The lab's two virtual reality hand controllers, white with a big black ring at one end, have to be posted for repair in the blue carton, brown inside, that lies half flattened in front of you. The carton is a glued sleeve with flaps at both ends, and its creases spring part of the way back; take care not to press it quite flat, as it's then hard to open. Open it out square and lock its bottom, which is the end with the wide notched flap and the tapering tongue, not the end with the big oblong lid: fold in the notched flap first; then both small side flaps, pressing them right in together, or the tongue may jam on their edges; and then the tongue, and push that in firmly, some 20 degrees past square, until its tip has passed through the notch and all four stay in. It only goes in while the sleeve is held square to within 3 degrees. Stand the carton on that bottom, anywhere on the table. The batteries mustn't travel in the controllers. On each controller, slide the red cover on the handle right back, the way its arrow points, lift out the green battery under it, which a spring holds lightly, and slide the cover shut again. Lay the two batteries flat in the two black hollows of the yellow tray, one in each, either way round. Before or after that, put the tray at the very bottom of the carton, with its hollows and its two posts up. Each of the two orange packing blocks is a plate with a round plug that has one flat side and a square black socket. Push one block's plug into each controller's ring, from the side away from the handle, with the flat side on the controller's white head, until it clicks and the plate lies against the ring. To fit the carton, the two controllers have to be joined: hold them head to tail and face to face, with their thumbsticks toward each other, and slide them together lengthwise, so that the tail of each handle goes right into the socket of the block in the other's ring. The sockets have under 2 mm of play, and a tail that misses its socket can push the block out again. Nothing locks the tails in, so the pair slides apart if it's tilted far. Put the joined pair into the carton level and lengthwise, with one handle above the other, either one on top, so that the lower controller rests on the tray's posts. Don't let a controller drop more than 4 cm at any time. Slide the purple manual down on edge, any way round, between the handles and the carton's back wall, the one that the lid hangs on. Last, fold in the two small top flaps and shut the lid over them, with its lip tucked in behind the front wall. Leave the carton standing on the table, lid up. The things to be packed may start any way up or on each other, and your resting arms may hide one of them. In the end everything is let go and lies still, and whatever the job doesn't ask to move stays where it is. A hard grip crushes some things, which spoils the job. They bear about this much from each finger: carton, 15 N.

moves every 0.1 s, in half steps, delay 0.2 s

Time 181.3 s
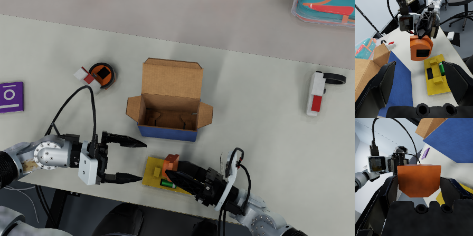C576 R497699273412498548522587544055e562674224 L483696275598518491483546413063e412664257

R501490502
R501490502
R501492502
R500494500
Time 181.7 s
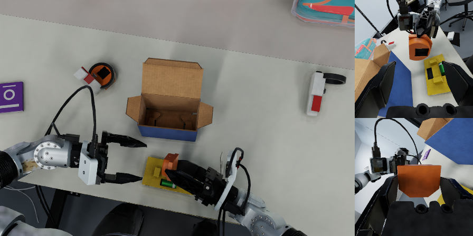C576 R497698273413496549521587545055e562674224 L483696275598518491483546413063e412664257

hold
hold
hold
hold
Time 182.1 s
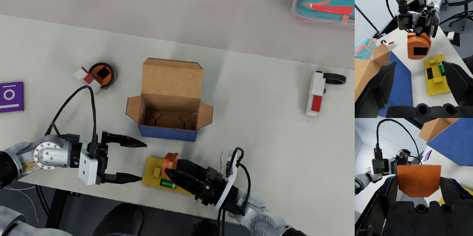C576 R497697273413495549520587545055e562674224 L483696275598518491483546413063e412665257

L516504500503500497500
L531506498507500494500
L534510495509500493500
L528512494506500498500
L522508496
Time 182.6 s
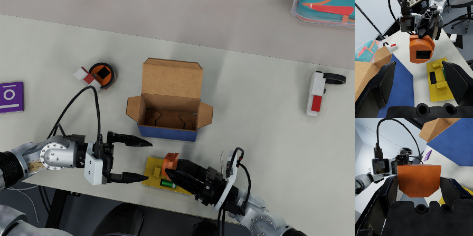C576 R497697273413495549520587545055e562674224 L487697275599514492486548414063e413667258

L520506497
L513506496
L511506495
L513506494
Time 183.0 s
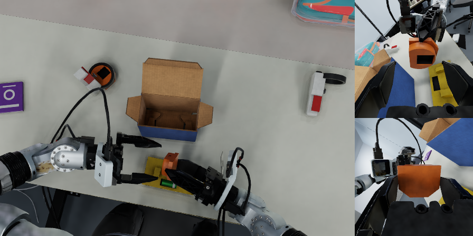C576 R497697273413495549520587545055e562674224 L491697276599513493487549414063e414670259

L517506493
L515508494
L507506494
L502506493
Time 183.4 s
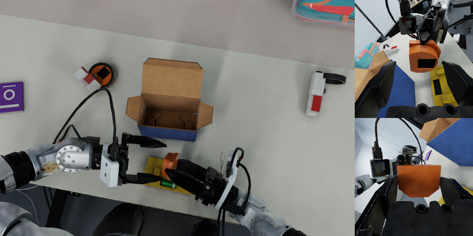C576 R497697273413495549520587545055e562674224 L493697276599513493487549414063e415671260

L500504494502502501466
L499504496502502501466
L499504496502502501479
R497504497 L498502501502500499489
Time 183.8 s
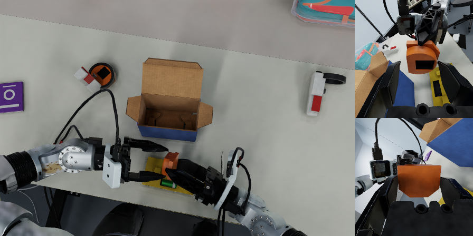C576 R497697274413495549521587546055e562674224 L494698275599514492486550414041e415672260

R497504497 L498502501502500499489
R497504497 L498502501502500499489
R499504498
hold
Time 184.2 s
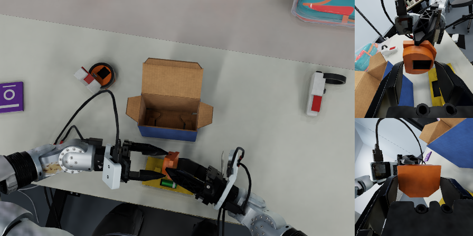C576 R497697274413495549521587546055e562674224 L494698274599514492486550414041e415672260

hold
hold
R500502500499500498520
R500502500499500498520
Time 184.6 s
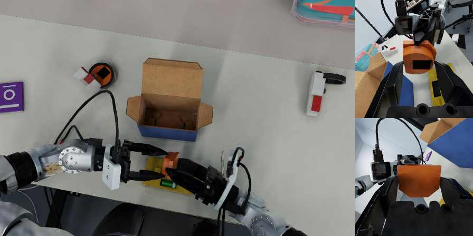C576 R497697274413494549520587546055e562674224 L494698274599513492486550415041e415672260

R501498504502502499512
R501494504 L501498498
R501496504 L501498498
R501496502
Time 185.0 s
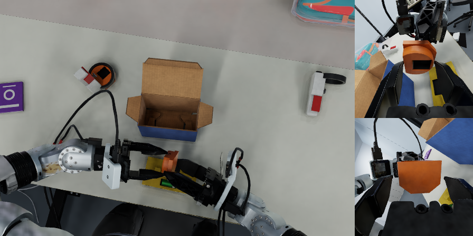C576 R497698273413496548521587544074e562674224 L494699275599514493486551415041e415672260

hold
R527498486 L502496499
R553500473
R565500465
